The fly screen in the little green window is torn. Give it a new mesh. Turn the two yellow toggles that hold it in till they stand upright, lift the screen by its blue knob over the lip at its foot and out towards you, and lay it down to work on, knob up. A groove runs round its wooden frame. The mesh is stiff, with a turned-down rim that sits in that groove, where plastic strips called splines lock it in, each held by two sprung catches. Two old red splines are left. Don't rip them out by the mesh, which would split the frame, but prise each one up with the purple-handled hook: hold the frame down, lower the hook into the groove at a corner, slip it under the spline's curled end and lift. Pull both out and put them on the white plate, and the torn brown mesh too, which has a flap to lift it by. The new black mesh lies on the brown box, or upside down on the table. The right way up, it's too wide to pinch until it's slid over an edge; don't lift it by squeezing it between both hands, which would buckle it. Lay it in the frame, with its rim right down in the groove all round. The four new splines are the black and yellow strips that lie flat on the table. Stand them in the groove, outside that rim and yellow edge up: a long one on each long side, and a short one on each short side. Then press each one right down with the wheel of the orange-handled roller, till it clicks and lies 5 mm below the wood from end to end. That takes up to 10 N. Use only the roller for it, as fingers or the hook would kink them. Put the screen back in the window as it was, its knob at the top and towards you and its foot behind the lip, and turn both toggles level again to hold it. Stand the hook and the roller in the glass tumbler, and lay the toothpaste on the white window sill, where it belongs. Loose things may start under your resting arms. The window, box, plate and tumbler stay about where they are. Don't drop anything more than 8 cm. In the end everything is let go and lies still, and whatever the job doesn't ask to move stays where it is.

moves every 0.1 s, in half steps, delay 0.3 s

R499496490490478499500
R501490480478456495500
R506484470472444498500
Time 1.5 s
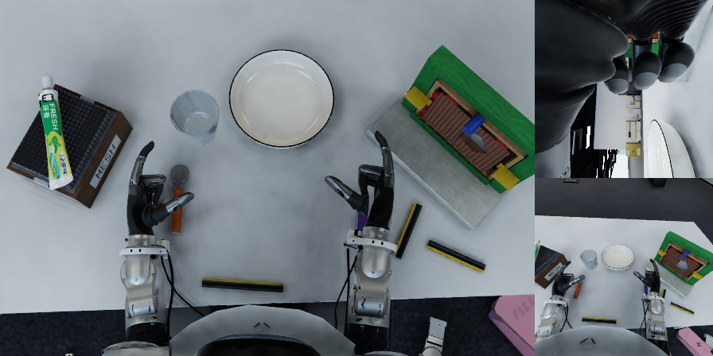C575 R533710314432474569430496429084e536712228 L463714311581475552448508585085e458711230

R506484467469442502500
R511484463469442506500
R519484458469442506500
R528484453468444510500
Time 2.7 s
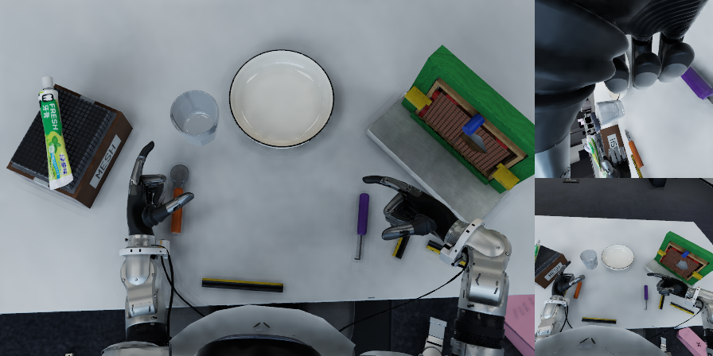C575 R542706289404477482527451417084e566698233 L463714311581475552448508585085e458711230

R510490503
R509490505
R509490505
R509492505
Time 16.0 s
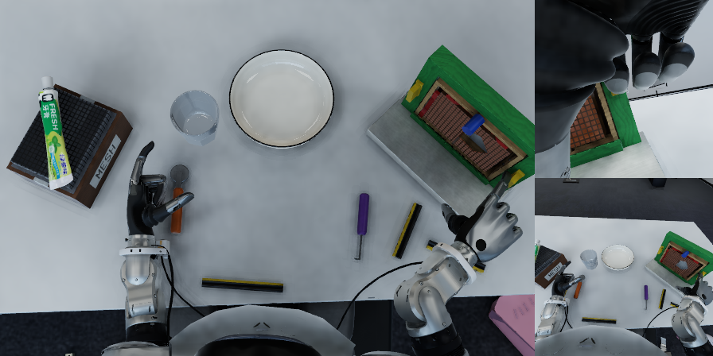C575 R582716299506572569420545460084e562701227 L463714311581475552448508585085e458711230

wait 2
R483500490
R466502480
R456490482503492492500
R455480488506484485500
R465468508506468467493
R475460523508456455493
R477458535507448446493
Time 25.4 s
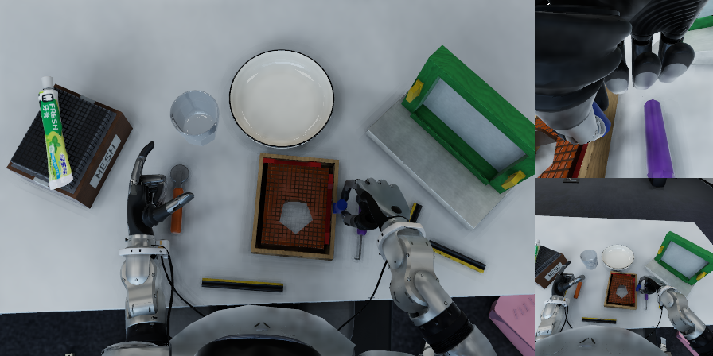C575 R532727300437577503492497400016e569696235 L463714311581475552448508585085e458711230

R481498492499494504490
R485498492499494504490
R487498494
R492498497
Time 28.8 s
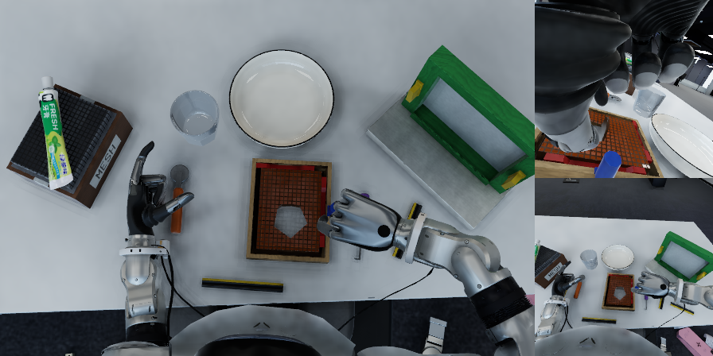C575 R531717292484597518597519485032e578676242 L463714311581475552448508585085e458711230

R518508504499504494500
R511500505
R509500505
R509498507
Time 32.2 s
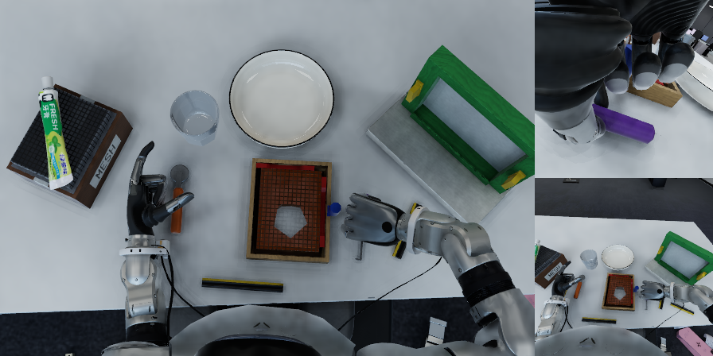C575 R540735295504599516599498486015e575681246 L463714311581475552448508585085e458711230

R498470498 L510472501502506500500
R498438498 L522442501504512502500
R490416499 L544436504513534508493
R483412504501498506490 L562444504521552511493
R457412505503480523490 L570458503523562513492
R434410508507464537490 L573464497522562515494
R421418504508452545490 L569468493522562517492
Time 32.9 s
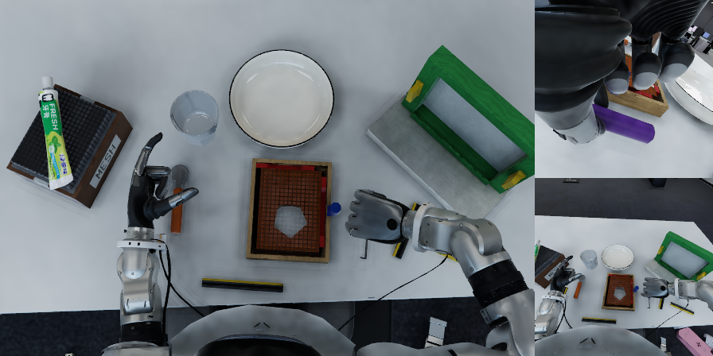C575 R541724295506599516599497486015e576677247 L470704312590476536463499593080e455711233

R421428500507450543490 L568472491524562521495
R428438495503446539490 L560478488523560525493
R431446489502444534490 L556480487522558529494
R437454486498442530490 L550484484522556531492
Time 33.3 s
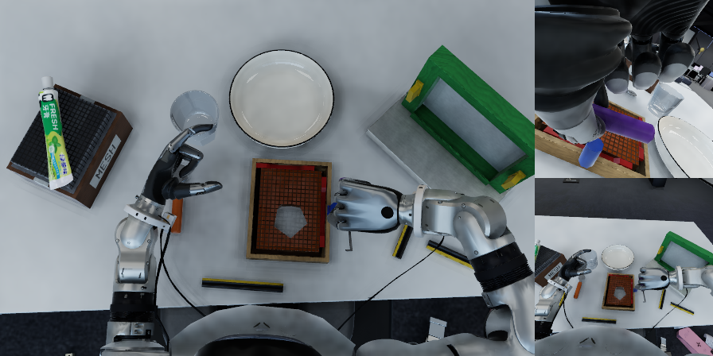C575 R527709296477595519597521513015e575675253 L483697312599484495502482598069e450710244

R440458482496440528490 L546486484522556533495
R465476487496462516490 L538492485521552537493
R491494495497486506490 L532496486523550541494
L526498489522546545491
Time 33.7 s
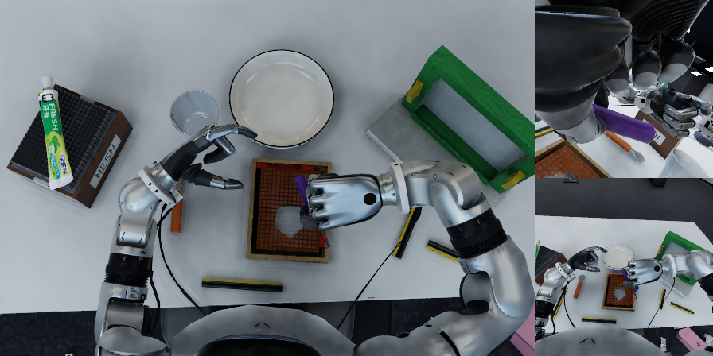C575 R513700294452588506579540546015e570677263 L494693309591506459541472587059e448706257

R500494502 L519500490524544547494
R500494502 L513502494524542549492
R500494502 L511502495524540549494
R500494502 L504500501514524532500
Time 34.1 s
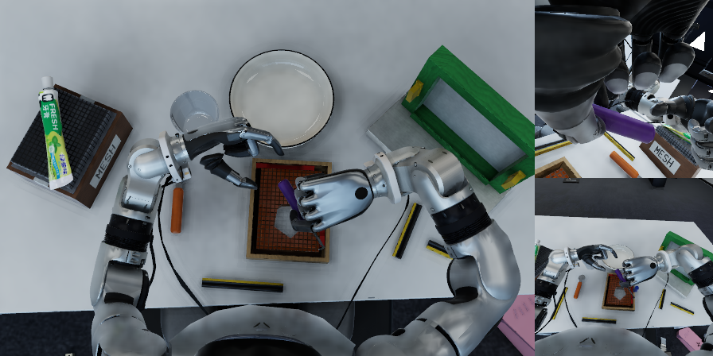C575 R512699293450587502575542551015e567677267 L500692307569536437572476565047e448699269

R500494502 L498500504506508515500
R500496502 L495498505
L495492505
L497490506
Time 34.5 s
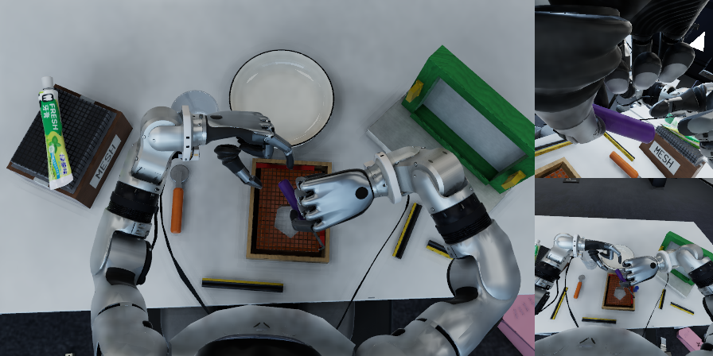C575 R512699293450587501575543550015e567677267 L502693305546554430587489548042e449693276

L497490506
L497490506
L497492506
L498494504
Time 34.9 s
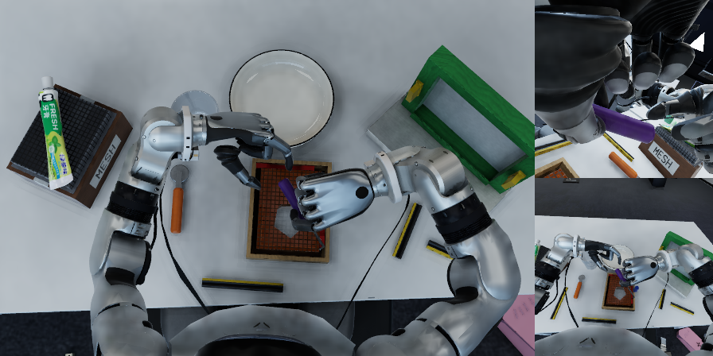C575 R512699293450586502575543551015e567677267 L502693305546555430587489548042e449693276

L500496502
hold
hold
L511508493
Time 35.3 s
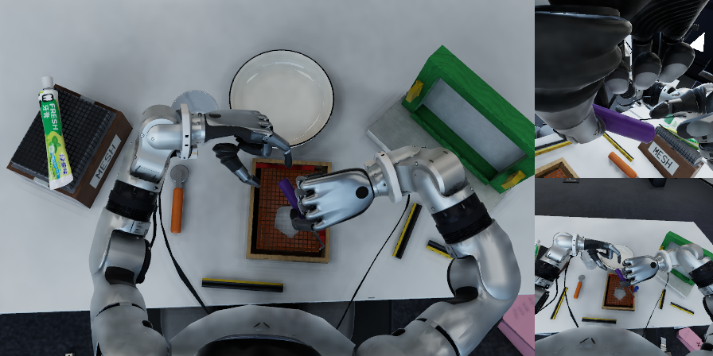C575 R512699293450586502575543551015e567677267 L502692306547556431586488549042e449692276

L520514486
L526518483
L524520483500504500500
L518514488
L512514487
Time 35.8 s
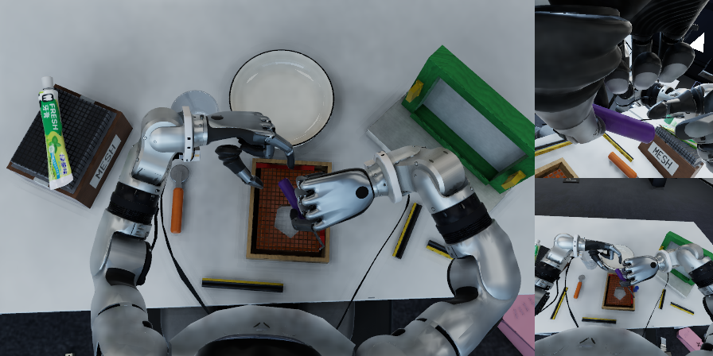C575 R512699293450586502575543551015e567677267 L504693304547555431586487549042e450693276

L510514487
L512514485
L514514486
L514516484
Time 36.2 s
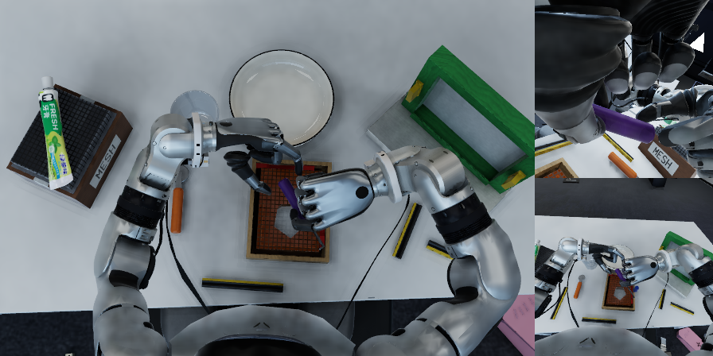C575 R512699293450586502575543551015e567676267 L506695303547555431586487549042e450695275

L512512487
L507508491
L505506495
L505506495500500502479
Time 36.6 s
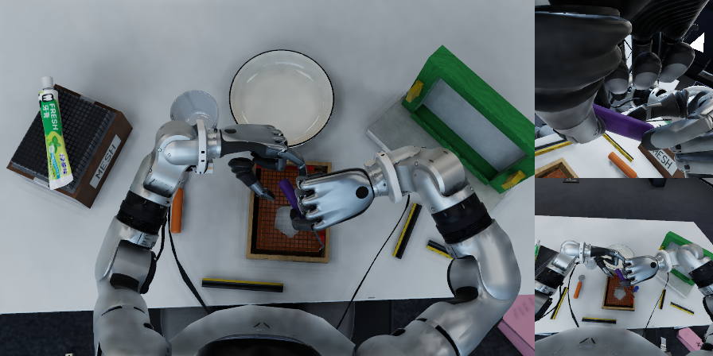C575 R512699293450586502575543551015e567676267 L507696301547555431586487549042e450696273

L505506495500500502479
L505506495500500502493
L502504498
hold
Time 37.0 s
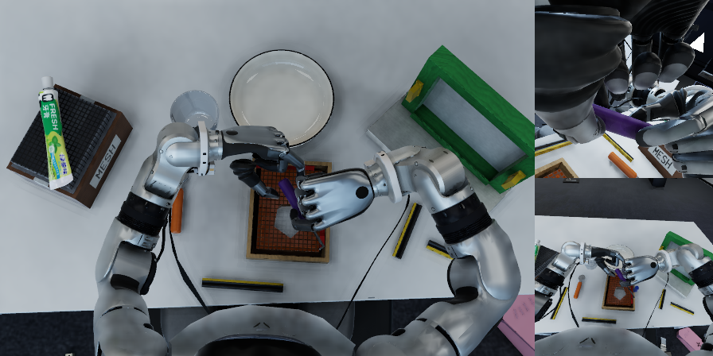C575 R512699293449586502575543551015e567676267 L508696301547555431586487549020e451696273

hold
hold
L500500500500500500480
L500500500500500500480
L500502500500500500487
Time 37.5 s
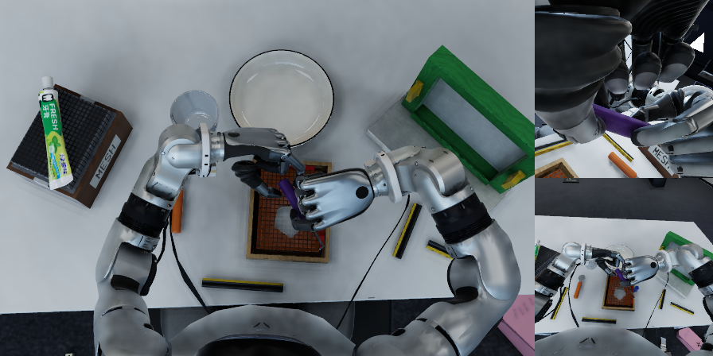C575 R512699293449586502575543551015e567676267 L508697300547556431587488548020e451697273

L500500500500500500487
L500502500500500500487
L500502500
L500500500
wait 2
R500500500498500500514
R500500500498498500507
R500500500498498500522
R500502498500500498520
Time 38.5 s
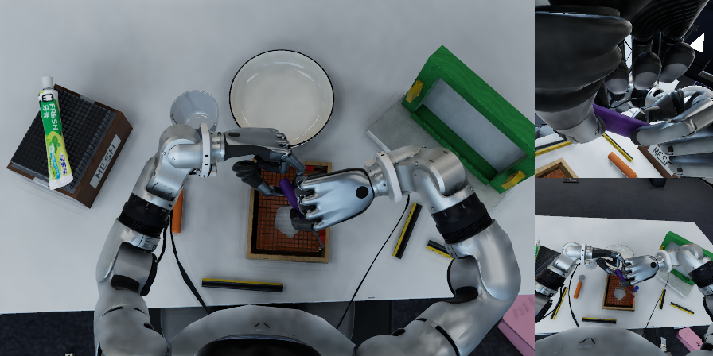C575 R512699293449586502575543551015e567676267 L508697301547556431586487549015e451697273

R500504498500500498510
hold
hold
hold
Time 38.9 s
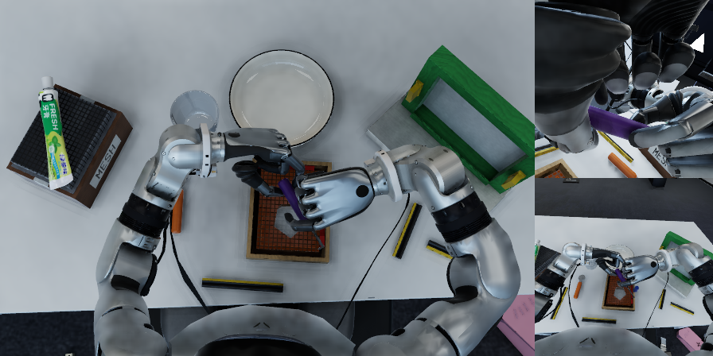C575 R512699293450587502575542551034e567676267 L508697300547556431587488549015e451697273

R512484500
R526468499
R534466500
R536474501
R536484503 L516494518526496503490
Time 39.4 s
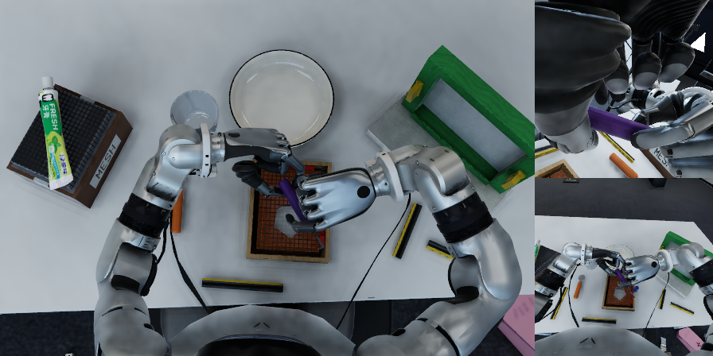C575 R514697293450587501575543551034e568675266 L508697300547556431587488549015e451697273

R536488505 L532488536554490507490
R528496504502502496500 L543490544573492509490
R522500505504502497500e509476489 L543492542577494510490
R489524511525516491493e515498476 L542494538578502508490
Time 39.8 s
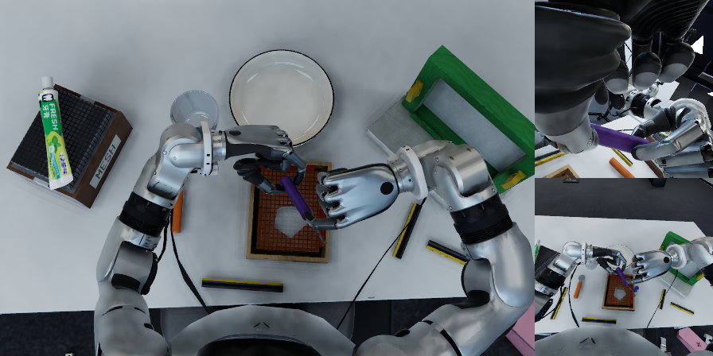C575 R520692293449586500574544551034e570671265 L510695303548564441585482549015e452695274

R456546513542528487493 L538498535576508508490
R430554509543546497491 L535500527573518509490
R428542515541560507493 L533504522571526511490
R440532514522570515493 L528506516569532513490
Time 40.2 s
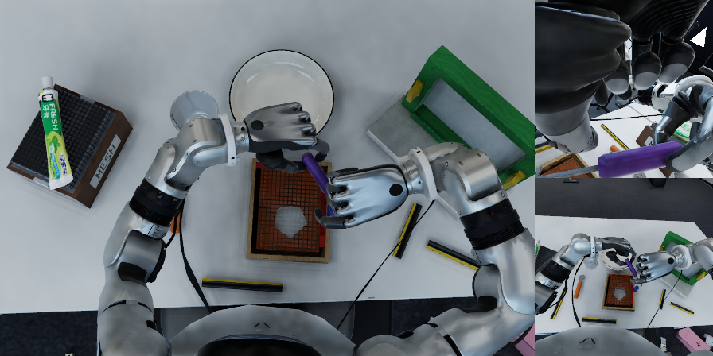C575 R520698294456589513581533548032e572672260 L518693310546586477586463537015e455691279

R450522516508572517500 L525510513566536517490
R462520515496572518494 L517516510560542522490
R470522510488570517500 L515518510555546525490
R479524505476568513495 L503526510548546534490
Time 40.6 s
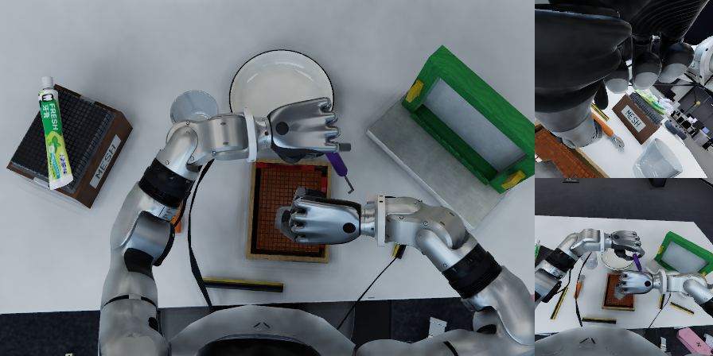C575 R509708294463584541593532518020e573683251 L524692313541591509591459503015e459683284

R486526500468564512500 L494530513545546540490
R488528496462562511500 L486538514537540543490
R489530493460560511500 L480546516531534542490
R492528487454554510500 L480560514517518528490
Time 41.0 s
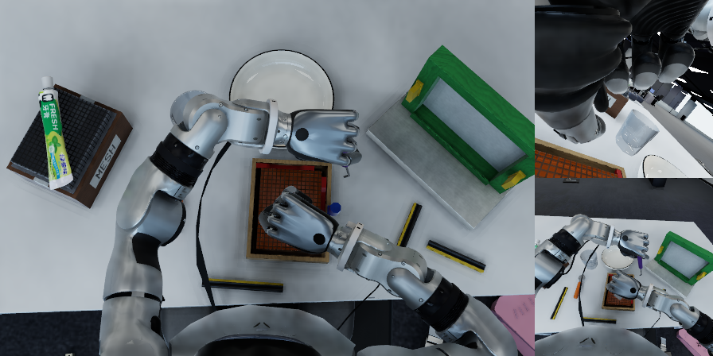C575 R505712296473587542588540474012e568695244 L527693313532590529591479464015e465672288

R494528485448548512500 L486566514508506513490
R494528481444544513495 L491544511
R491530479440544514495 L495518509
R493538479452534510496 L495504509e498486502
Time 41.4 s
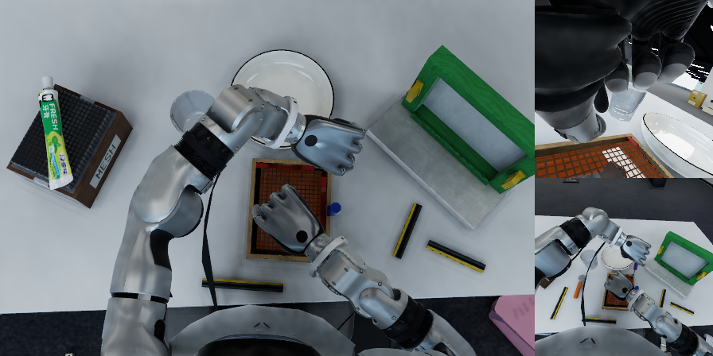C575 R504717295479594526569533436012e559704241 L525702314522591535585499448015e471666288

R494544481465524508500 L495502509e498486502
R498552486482512502500 L495500507
R493552489492504501500 L495500507
R493534491 L497498508
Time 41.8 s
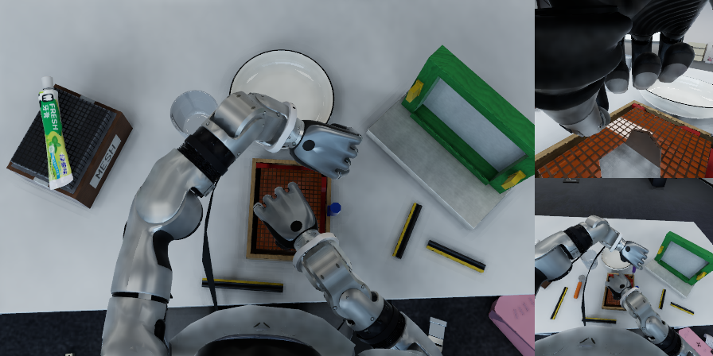C575 R503723293475597502550515415000e552708240 L525704314522591536585500447015e471667288

R493514493 L495498505
R493502493 L498498504
R493500491
R491500491
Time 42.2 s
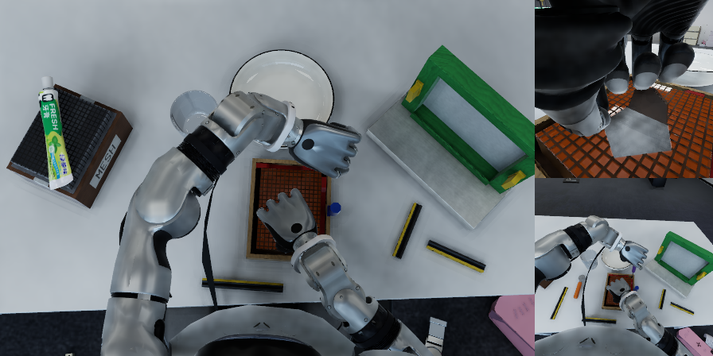C575 R503730293474597499547512413000e551709238 L524705315521591536586501449015e470666288

R491498491
R495498495
R496498498
hold
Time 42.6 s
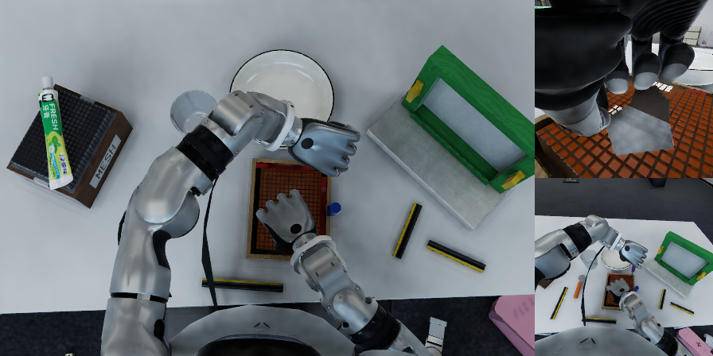C575 R503730292475597499548511413000e551709238 L524704315521591537586501449015e470666288

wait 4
R500504498
R503508494
R503514494
R505516495
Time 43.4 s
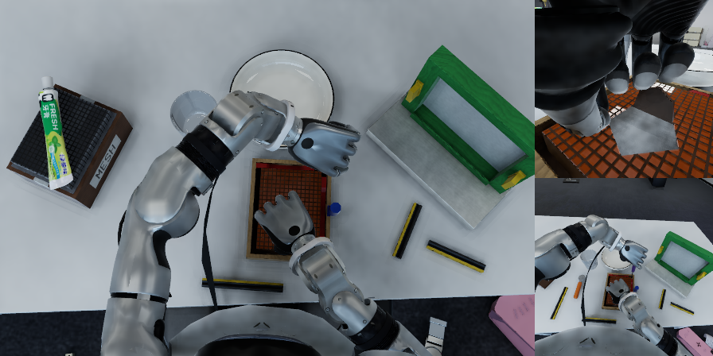C575 R502730292474597499548512413000e551709237 L524704315521591537586501449015e470666288

R507516495
R507516493
R507520493
R509522491497500496500
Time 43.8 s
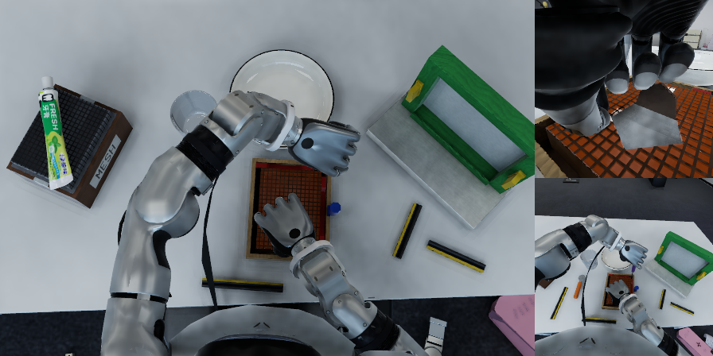C575 R502731291472596501548515414000e551709236 L524704315521591537586501449015e470666288

R509526489495500495500
R512528487493500493500
R512528487491500493500
R512530487491500493500e499500506
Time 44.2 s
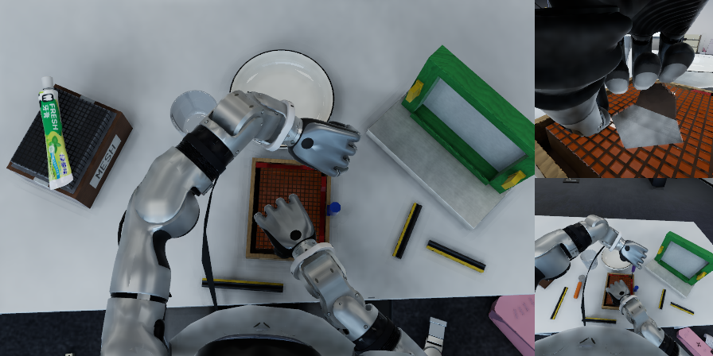C575 R502731291470595504548518414000e551709235 L524704315521591537586501449015e470666288

R512532487491500493500e499500506
R512532485489500493500e497502506
R514534486487502492500e495502507
R514534484487502492500e495502507
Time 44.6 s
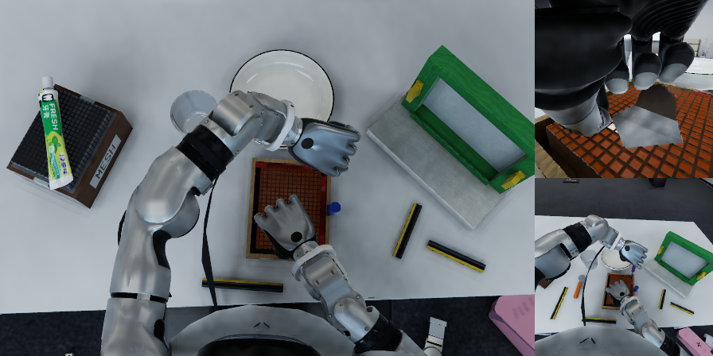C575 R502731291470595506548521415000e552708235 L524704315521591537586501449015e470666288

R514536484487502490500e495502507
R516536484487502490500e493502507
R516536484485500490500e493504507
R516538484485500490500e493504509
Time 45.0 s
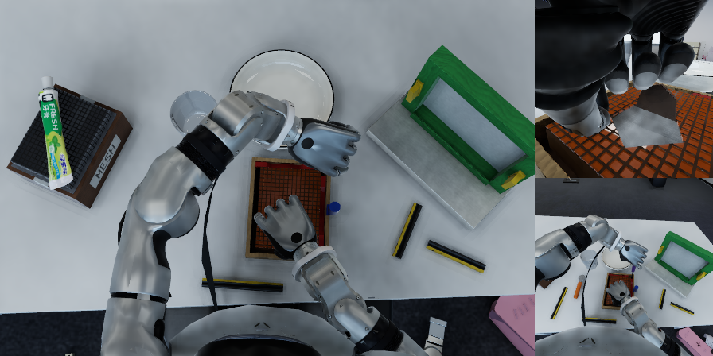C575 R502731292469595507548522415000e552708235 L524704315521591537586501449015e470666288

R516538482485500490500e493504509
R516540482483502490500e493504509
R516540482483502490500e493504509
R519540480483502490500e493504509
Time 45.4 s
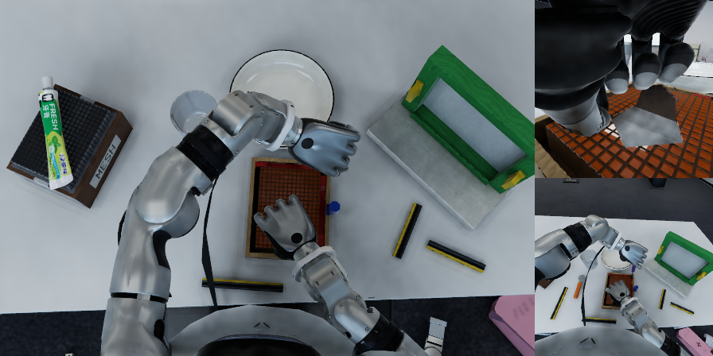C575 R502731292469595508548523416000e552708235 L524704315521591537586501449015e470666288

R519542480483502490500 L499506504496500503490
R519542480483502490500 L499510508491500505490
R519542480481502488500 L493516511491498507490
R519542480481502488500 L484520514495494507490
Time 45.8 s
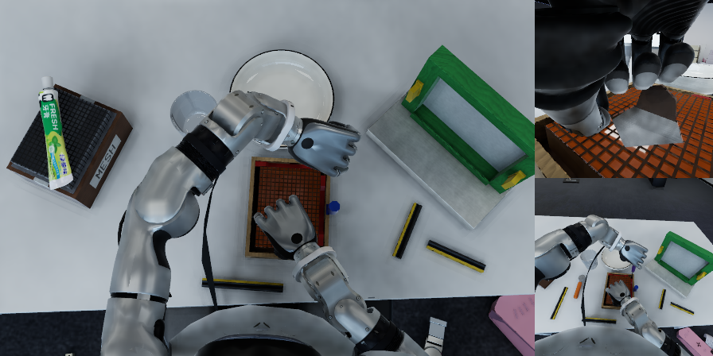C575 R502731292468594509548524416000e552708234 L525704315522591536586500448015e472666288

R519542480481502488500 L487520508499496504490
R519542480481502488500 L493516505
R519544480481502488500 L494518501
R519544480481502488500 L494520503
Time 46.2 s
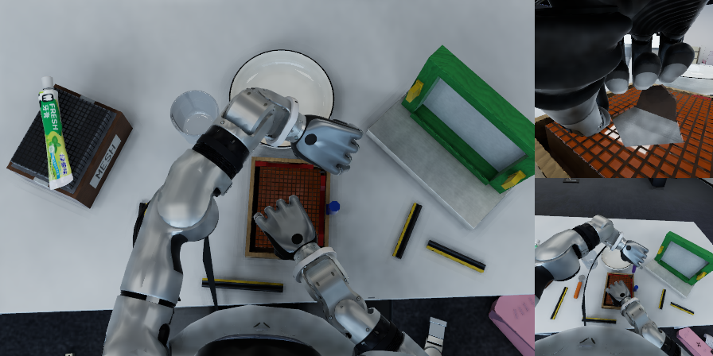C575 R502731292468594510548525416000e552708234 L525706316519593532586500449015e477665287

R519544480481502488500 L494524501e506506497
R519544480481502488500 L500500500500500500490
R519542480481502488500 L500500500
R519542480481502488500
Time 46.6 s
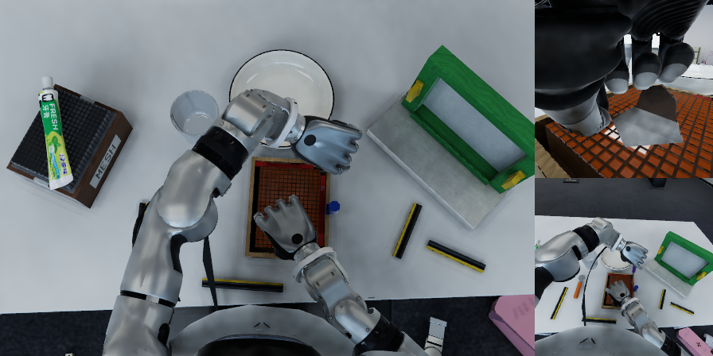C575 R502731292468594510548525416000e552708234 L525707316522592533585499448015e477666287

R519542480481502488500 L498502502
R519544478481502488500
R519542478481502488500
R519544478479502487500 L494504499502496498490
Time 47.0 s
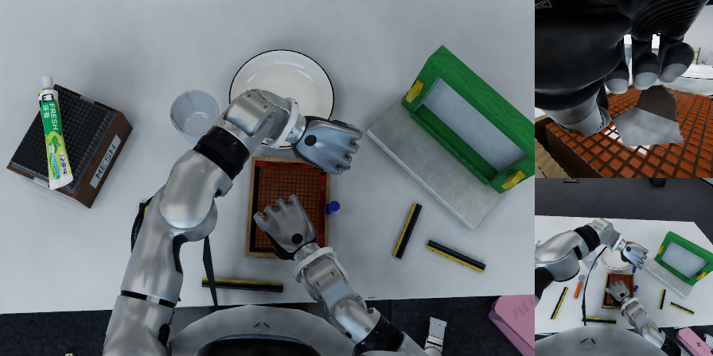C575 R502731292468594510548525416000e552708234 L525707316521592533585499448015e477666287

R519544478479502487500 L488502496504494497490
R519544478479502487500 L489502493504494497490
R519544478481502488500 L487502494504492499490
R519544478481502488500 L486508496504492501490
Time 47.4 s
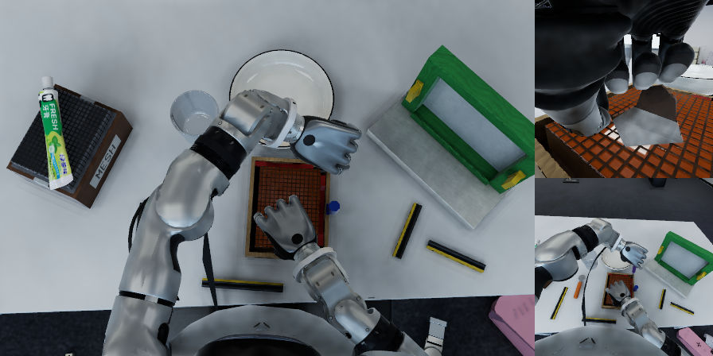C575 R502731292468594510548525416000e552708234 L525707316523591534586497449015e474666287

R519544480481502488500 L488512498502494500490
R519544478479502487500 L490516501
R519544478479502487500 L490522503
R519544478479502487500 L500500500500500500490
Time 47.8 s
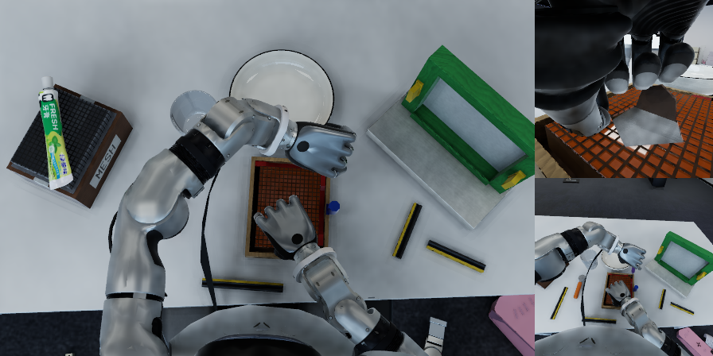C575 R502731292468594510548525416000e552708234 L524707315525589538588496452015e467668288

R519542478481502488500 L500500500
R519542478481502488500
R519542480481502488500
R519542478479502487500
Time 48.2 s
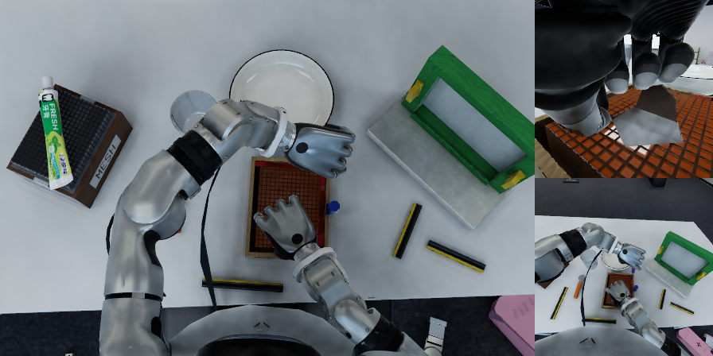C575 R502731292468594510548525416000e552708234 L524707315525589538588496452015e466669288

R519544478479502487500 L498498502
R519542480479502487500 L496494501
R519542480479502487500 L494492503504500502490
R519542480481502488500 L489492507508500503490
R519542478481502488500 L489496509508500503490
R519542478481502488500 L493498507
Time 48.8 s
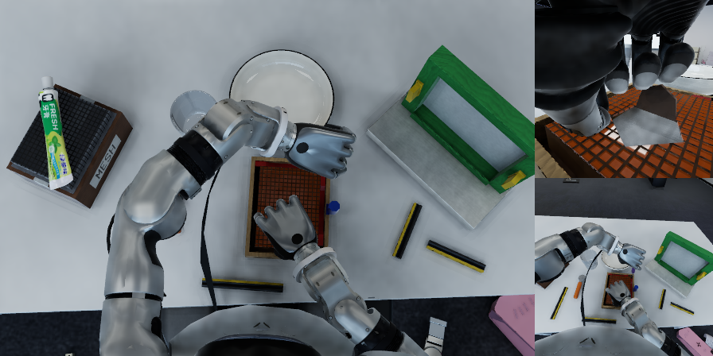C575 R501731292468594510548525416000e552708234 L524707315525589538587497452015e466669288

R519544478481502488500 L498504504
R519544478481502488500 L499508504
R519544478479502487500 L500512502
R519544478479502487500 L500514502
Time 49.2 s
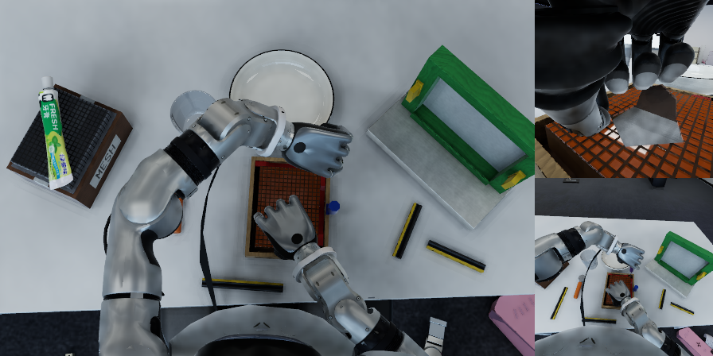C575 R501731292468594510548525416000e552708234 L522707316523588541588500452015e465669288

R519544478479502487500 L500510502
R519544478481502488500 L502510502
R519544478481502488500 L502512502
R519544478481502488500 L500508500
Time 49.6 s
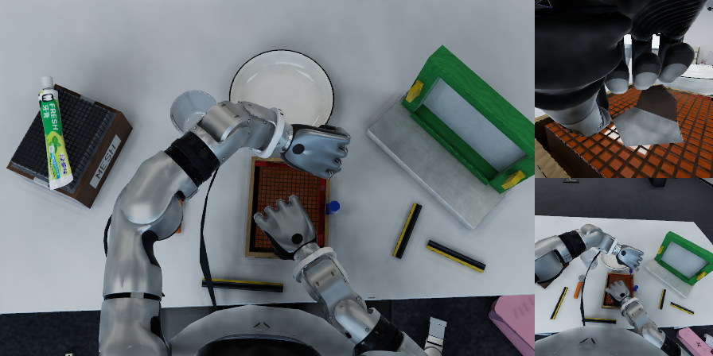C575 R501731292468594510548525416000e552708234 L522710316523588541588500452015e465670288

R519544478479502487500 L500508502
R519544478479502487500 L500510502
R519544478479502487500 L500510502
R519544478481502488500 L500506500
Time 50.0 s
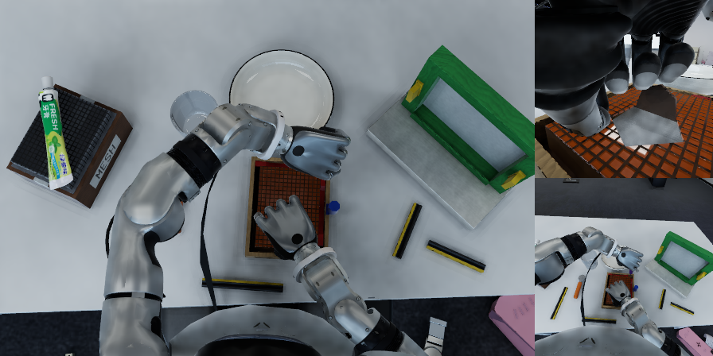C575 R501731292468594510548525416000e552708234 L522711316523588541587500452015e466671288

R519544478481502488500 L498506500
R519542478479502487500 L498506498
R519544478479502487500 L498506498
R519544478479502487500 L498506498
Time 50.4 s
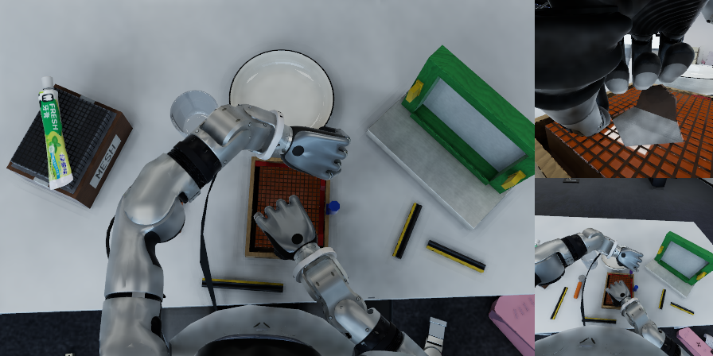C575 R501731292468594510548525416000e552708234 L523712317524588541587499452015e466671288

R519544478479502487500 L498506500
R519544478479502487500 L500500500
R519544478479502487500
R519544478479502487500
R519542478479502487500
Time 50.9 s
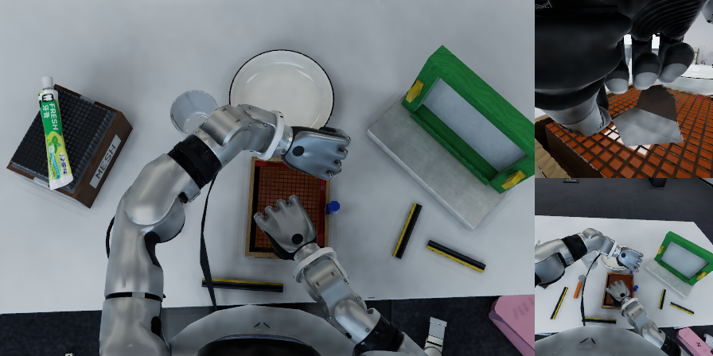C575 R501731292468594510548525416000e552708234 L523712317524588541588499452015e466671288

R519542478479502487500
R519544478479502487500 L494498499
R519544478479502487500 L490496497
R519544478479502487500 L482496498
R519544478479502487500 L480496501
R519544478479502487500 L488486502
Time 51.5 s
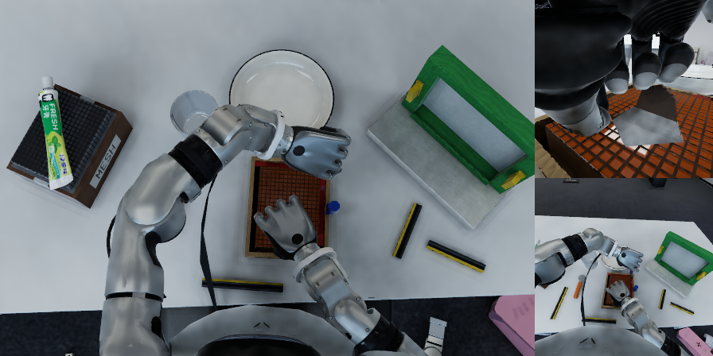C575 R501731292468594510548525416000e552708234 L522712316523588542587500451015e465671288

R519544478479502487500 L494476501
R519544478479500487500 L496468501
R519544478479502487500 L496462503
R519544478479502487500 L494460503
